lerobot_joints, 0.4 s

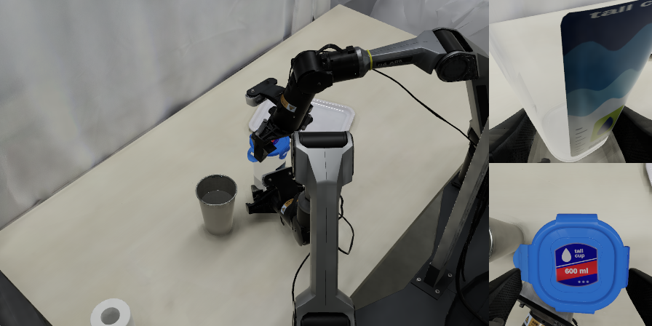R joints 48 116 -102 -11 67 51, 335 28 174, 27 8 -96, 2 -100 -8, 98. L joints -47 130 -38 -22 -67 0, 346 26 24, 83 -39 -39, -42 -91 0, 68. Camera -183 667 964, 48 -50 -72, -73 -69 -1
{"right_j1.pos": 47.6, "right_j2.pos": 115.7, "right_j3.pos": -102.4, "right_j4.pos": -11.2, "right_j5.pos": 67.3, "right_j6.pos": 51.3, "right_grip.pos": 99, "left_j1.pos": -47.5, "left_j2.pos": 130.0, "left_j3.pos": -38.4, "left_j4.pos": -21.7, "left_j5.pos": -66.6, "left_j6.pos": 0.2, "left_grip.pos": 69}

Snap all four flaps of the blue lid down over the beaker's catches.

{"right_j1.pos": 48.2, "right_j2.pos": 115.0, "right_j3.pos": -98.5, "right_j4.pos": -11.6, "right_j5.pos": 64.8, "right_j6.pos": 52.5, "right_grip.pos": 100, "left_j1.pos": -47.5, "left_j2.pos": 130.0, "left_j3.pos": -38.4, "left_j4.pos": -21.7, "left_j5.pos": -66.6, "left_j6.pos": 0.2, "left_grip.pos": 27}
